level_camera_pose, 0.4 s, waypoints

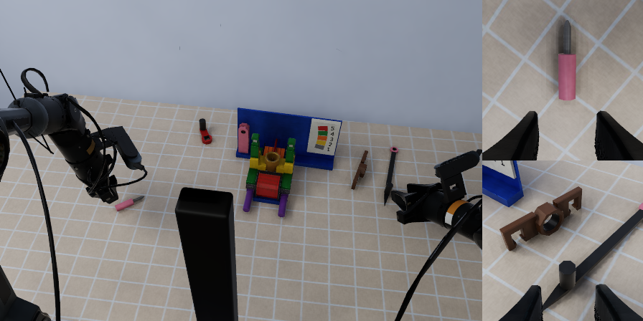R 328 718 565, -38 51 77, 90 1 43, 34. L -260 697 555, 15 98 9, 51 0 -86, 33. Camera 766, 0 74 67, 100 0 0
R582679391462551577590501543034 L435674389515598509551500414033

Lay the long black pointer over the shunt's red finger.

R578686400463550578590500543033 L435674389515598509551500414034
